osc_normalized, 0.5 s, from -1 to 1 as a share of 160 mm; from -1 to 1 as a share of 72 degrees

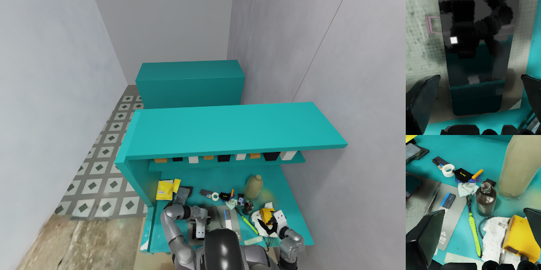R 170 -266 234, 74 34 -58, 39 -92 -5, 81. L 205 74 48, 0 12 -99, 10 99 12, 81. Camera -60 63 1131, 67 -4 -74, -6 -100 -1

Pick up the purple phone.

[0.000, 0.000, 0.000, 0.000, 0.000, 0.000, -1.00, 0.035, -0.023, -0.126, 0.004, -0.002, -0.001, -1.00]
